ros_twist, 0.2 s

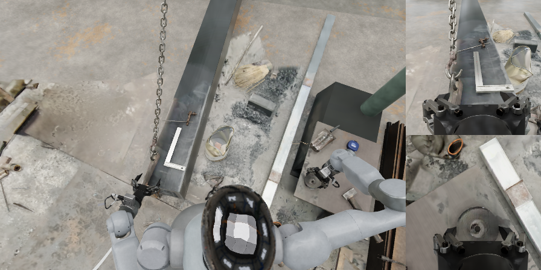R 318 -535 249, -10 7 -99, 82 58 -5, 81. L 303 337 404, 79 -21 -58, -27 -96 -1, 97. Camera 19 57 1546, 41 2 -91, 1 -100 -2

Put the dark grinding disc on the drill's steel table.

right_twist: {linear: {x: -0.002, y: -0.003, z: -0.003}, angular: {x: 0.00, y: 0.00, z: 0.00}}
right_gripper: {position: 0.040}
left_twist: {linear: {x: 0.000, y: 0.000, z: 0.000}, angular: {x: 0.00, y: 0.00, z: 0.00}}
left_gripper: {position: 0.097}
